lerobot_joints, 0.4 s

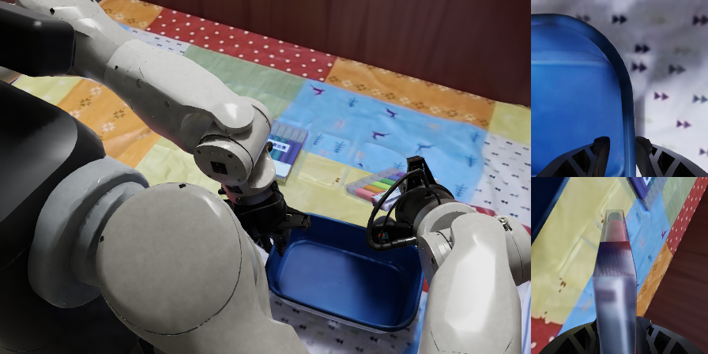R joints -160 -32 147 -125 -33 -28 24, 357 -336 182, 69 39 -61, 42 48 77, 17. L joints 13 -87 12 -100 14 14 -68, 249 -170 63, 2 -21 -98, -8 97 -22, 15. Camera -168 -356 830, 55 27 -79, 44 -90 0
{"right_j1.pos": -159.8, "right_j2.pos": -31.7, "right_j3.pos": 147.3, "right_j4.pos": -125.2, "right_j5.pos": -33.2, "right_j6.pos": -28.1, "right_j7.pos": 23.6, "right_grip.pos": 21, "left_j1.pos": 13.1, "left_j2.pos": -87.3, "left_j3.pos": 11.6, "left_j4.pos": -99.6, "left_j5.pos": 13.8, "left_j6.pos": 14.2, "left_j7.pos": -67.9, "left_grip.pos": 19}

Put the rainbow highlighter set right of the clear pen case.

{"right_j1.pos": -153.9, "right_j2.pos": -26.6, "right_j3.pos": 139.9, "right_j4.pos": -125.6, "right_j5.pos": -31.4, "right_j6.pos": -12.3, "right_j7.pos": 26.5, "right_grip.pos": 0, "left_j1.pos": 12.2, "left_j2.pos": -86.8, "left_j3.pos": 10.7, "left_j4.pos": -100.6, "left_j5.pos": 13.0, "left_j6.pos": 14.5, "left_j7.pos": -69.0, "left_grip.pos": 48}
